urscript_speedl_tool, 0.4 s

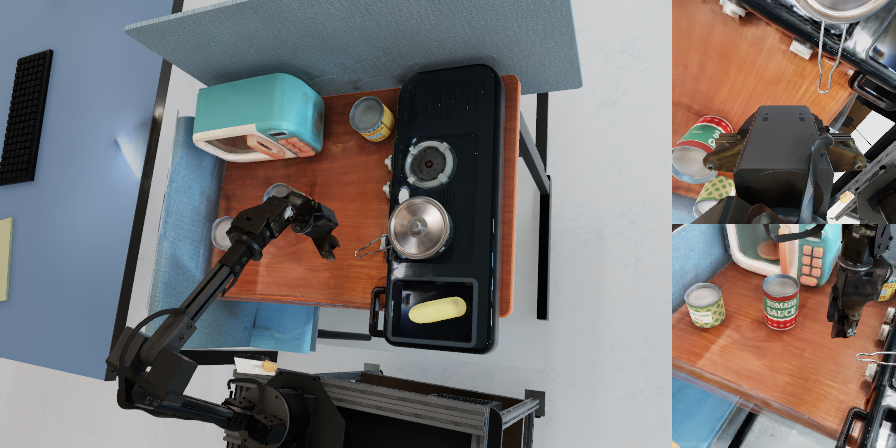R -404 788 188, -2 100 -3, 38 -2 -92, 25. Camera 892, -43 87 23, 89 45 0

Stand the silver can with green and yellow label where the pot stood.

speedl(in_tool([-0.105, -0.047, 0.011, -0.01, -0.01, -0.01]), a=5)
rq_move(127)
